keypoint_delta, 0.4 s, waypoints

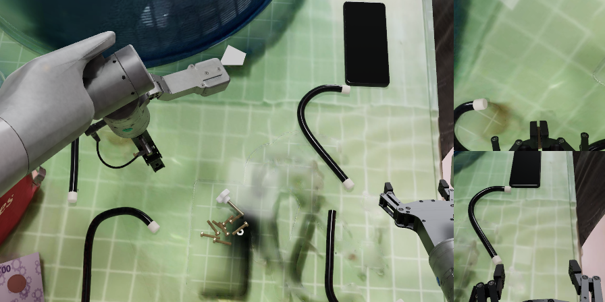R 267 850 298, -6 58 81, 100 2 6, 70. L -123 911 393, 5 99 12, 51 8 -86, 3. Camera 965, 0 92 39, 100 0 0

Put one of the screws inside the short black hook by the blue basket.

L426521561501498515508497508
